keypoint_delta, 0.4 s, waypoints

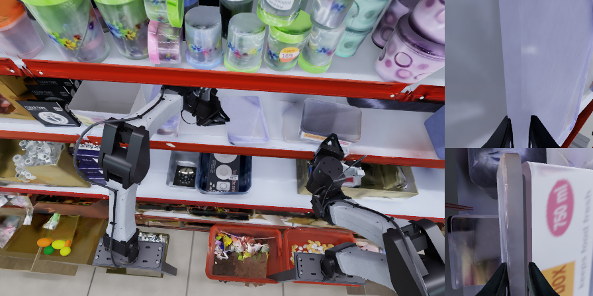R 361 664 411, 45 5 89, -2 100 -4, 16. L 26 724 522, 74 67 7, 67 -74 8, 15. Camera 743, 2 87 49, 100 -3 0

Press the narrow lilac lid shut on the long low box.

R497498492504496499503505498 L478463489523451513552436515
